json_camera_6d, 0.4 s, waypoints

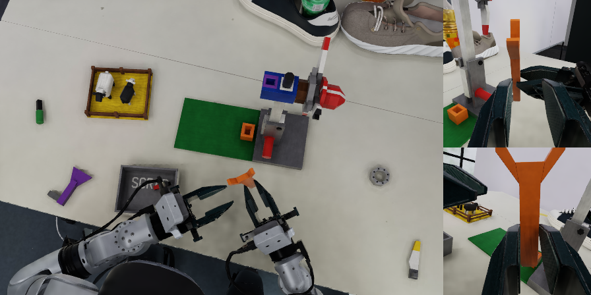R 55 72 829, -43 -90 11, 88 -44 -16, 15. L 4 85 803, 91 -41 3, 40 87 -29, 26. Camera 947, 0 -29 -96
{"right": {"position": [0.055, 0.072, 0.829], "rotation": [-0.194, -0.027, -0.981, 0.882, -0.442, -0.163], "gripper": 0.015}, "left": {"position": [0.004, 0.085, 0.803], "rotation": [-0.088, -0.278, -0.956, 0.400, 0.869, -0.290], "gripper": 0.026}}

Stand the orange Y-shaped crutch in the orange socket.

{"right": {"position": [0.051, 0.075, 0.825], "rotation": [-0.186, -0.020, -0.982, 0.881, -0.446, -0.158], "gripper": 0.000}, "left": {"position": [0.004, 0.084, 0.803], "rotation": [-0.091, -0.283, -0.955, 0.398, 0.868, -0.295], "gripper": 0.026}}
